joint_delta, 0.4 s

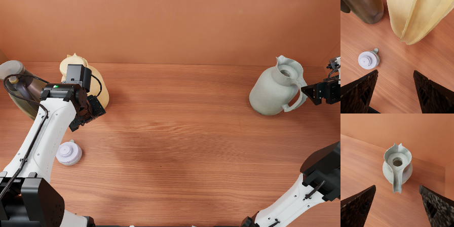R joints -41 124 133 -73 -41 -53, 440 -486 271, 68 28 -68, 38 -93 0, 93. L joints -1 94 83 -63 -11 -35, 358 276 181, 28 18 -94, 59 -81 2, 69. Camera 0 7 840, 50 -2 -87, 0 -100 2

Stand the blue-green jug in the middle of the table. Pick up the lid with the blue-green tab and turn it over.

R500500500500500500501 L550535468443406065501
